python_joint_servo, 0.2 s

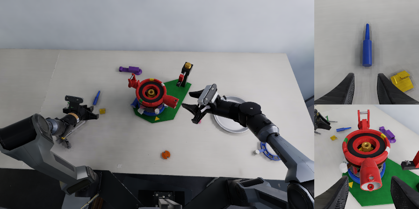R joints 9 80 -43 81 40 -106, 304 -81 232, 43 76 -49, 87 -50 0, 51. L joints 30 106 -27 56 -33 -20, 331 379 45, 70 -12 -71, -16 -99 0, 27. Camera -17 24 871, 42 2 -91, 5 -100 0
right.servo_j([0.161, 1.401, -0.756, 1.420, 0.690, -1.844])
right.gripper.move(0.051)
left.servo_j([0.515, 1.851, -0.471, 0.970, -0.578, -0.356])
left.gripper.move(0.027)

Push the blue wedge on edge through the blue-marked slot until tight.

left.servo_j([0.515, 1.858, -0.476, 0.971, -0.583, -0.349])
